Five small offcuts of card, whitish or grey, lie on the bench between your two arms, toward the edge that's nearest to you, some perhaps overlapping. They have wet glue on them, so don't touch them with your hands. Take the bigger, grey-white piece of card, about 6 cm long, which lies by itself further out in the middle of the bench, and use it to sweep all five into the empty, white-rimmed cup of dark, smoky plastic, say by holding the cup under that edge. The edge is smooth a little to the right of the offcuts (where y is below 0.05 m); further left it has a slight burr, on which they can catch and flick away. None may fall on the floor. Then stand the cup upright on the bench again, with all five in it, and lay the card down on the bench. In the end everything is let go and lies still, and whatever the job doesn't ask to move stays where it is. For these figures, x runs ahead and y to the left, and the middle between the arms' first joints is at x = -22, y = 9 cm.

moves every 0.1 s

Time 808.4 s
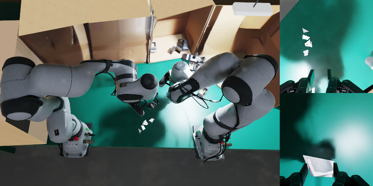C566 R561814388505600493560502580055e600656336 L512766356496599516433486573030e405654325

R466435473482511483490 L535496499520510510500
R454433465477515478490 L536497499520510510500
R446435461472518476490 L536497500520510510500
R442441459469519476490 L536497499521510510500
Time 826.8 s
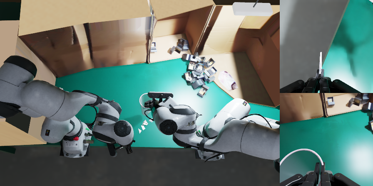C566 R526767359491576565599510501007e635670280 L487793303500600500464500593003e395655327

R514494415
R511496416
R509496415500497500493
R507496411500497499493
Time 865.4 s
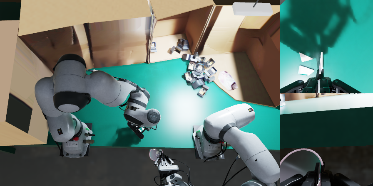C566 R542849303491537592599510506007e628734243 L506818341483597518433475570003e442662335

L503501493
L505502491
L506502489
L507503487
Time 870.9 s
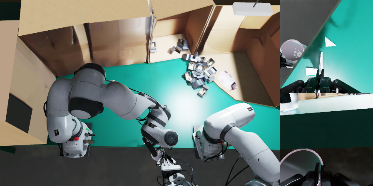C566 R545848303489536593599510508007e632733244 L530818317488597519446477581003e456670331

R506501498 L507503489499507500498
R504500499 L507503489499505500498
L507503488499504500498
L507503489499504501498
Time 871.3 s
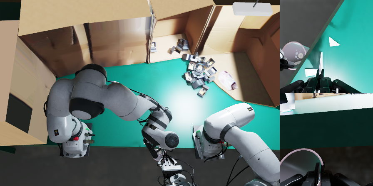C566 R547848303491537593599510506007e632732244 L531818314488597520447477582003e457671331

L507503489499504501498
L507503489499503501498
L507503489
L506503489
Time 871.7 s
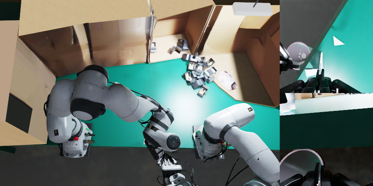C566 R547848303492537593599510505007e631732244 L533818312488597519448477583003e458672330

R499500498 L506503489
R498500498 L505503489
R498500498 L504503490
R498500498 L504503490
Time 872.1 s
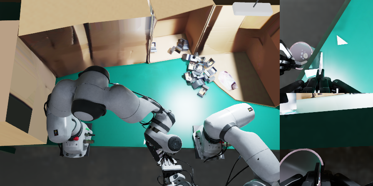C566 R547849303492537593599510505007e631732244 L534818311488597520449477583003e459673330

R498500499 L503503490
R498499500 L503503490
R498499500 L503503490
L503503490
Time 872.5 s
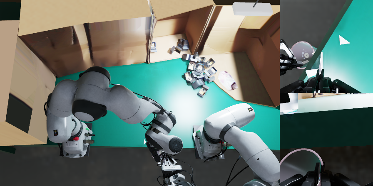C566 R547849303491537593599509505007e631732244 L535818309488597520450477583003e460673329

L503503490
L504503489
L504502488
L505502487
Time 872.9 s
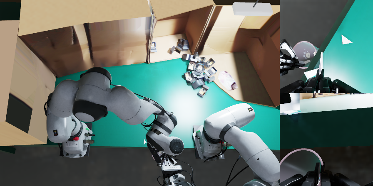C566 R547849303491537593599510506007e631732244 L536818308489597520450477584003e461674329

L504502487
L504502488
L502502491
L501502493
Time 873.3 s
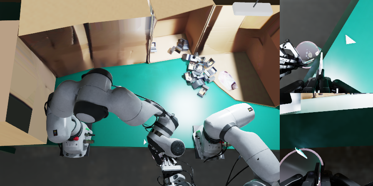C566 R547849303491537593599510506007e631732244 L537818306489597520450477584003e461675329

L500498494
L500494494
L498485496500497500498
L495477498500495500498
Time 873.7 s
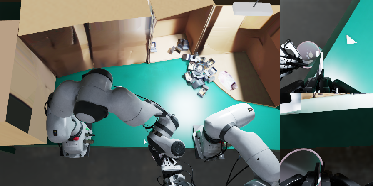C566 R547849303491537593599510506007e631732244 L537817305489597520449477583003e461674328

L486474503500486501498
L477473508499478501498
L466475514499469500498
L457479519500463500498
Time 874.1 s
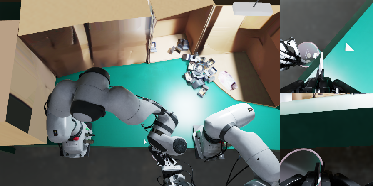C566 R547849303491537593599510506007e631732244 L534814306484597516433477570003e458672329

L450482523500459500498
L447483524500457500498
L449486524500459499498
L453489523500460498498
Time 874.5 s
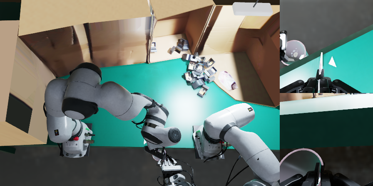C566 R547849303491537593599510506007e631732244 L521812311476597508410475537003e452667330

L457497521500463497498
L459503519500464497498
L466505516500471497498
L473504513500477497498
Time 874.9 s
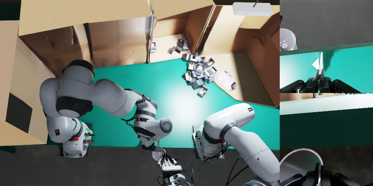C566 R547849303491537593599510506007e631732244 L511815316475597501403475505003e447665331

L483498508500486497498
L490493505500492497498
L494490503500495497498
L495489503500497497498
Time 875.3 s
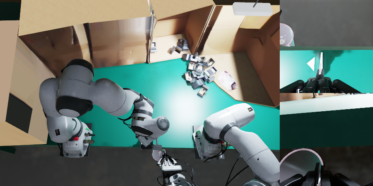C566 R546849303491536593599510506007e631732244 L509817317475597500403475498003e446664331

L495489503499497497498
L495490503499498497498
L495491503500499497498
L497492504
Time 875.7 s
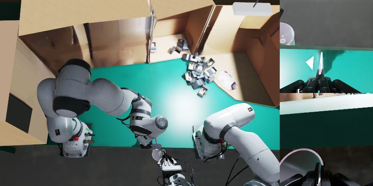C566 R546849303491536593599510506007e631732244 L508815317476597499403476495003e444663330

L498494502
L500497500
hold
L502503498
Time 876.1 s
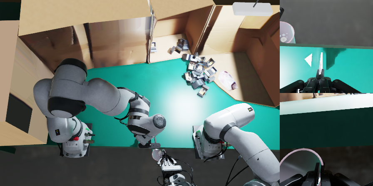C566 R546849303491536593599510506007e631732244 L507813318478598500403478495003e441662330

L502504498
L502504498
L502504498
L502504498
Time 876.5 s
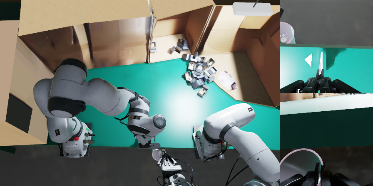C566 R546849303491536593599510506007e631732244 L507813318478598500403478496003e441662329

L502504498
L502504499
L502503499
L502503499
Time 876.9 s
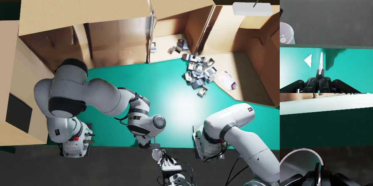C566 R546849303491536593599510506007e631732244 L507814317478597499403478496003e442662330

L503501499
L503500500
L503499500
hold
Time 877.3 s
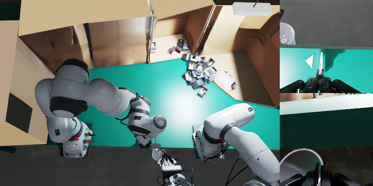C566 R546849303491536593599510506007e631732244 L508814317478597499403478496003e443662330

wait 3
L498500501
L499501501
L501502501
L503504501
L505506501
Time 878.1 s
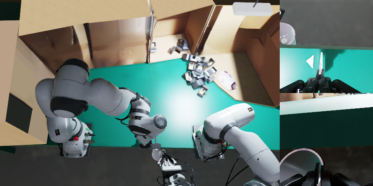C566 R546849303491536593599510506007e631732244 L508815317478597499403477496003e443663330

L505506501
L505507502
L504507502
L503507502
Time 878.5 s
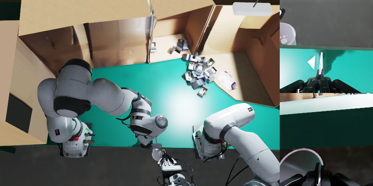C566 R546849303491536593599510506007e631732244 L509816317477597498403477495003e445664331

L503508502
L503508502
L504508502
L504508502
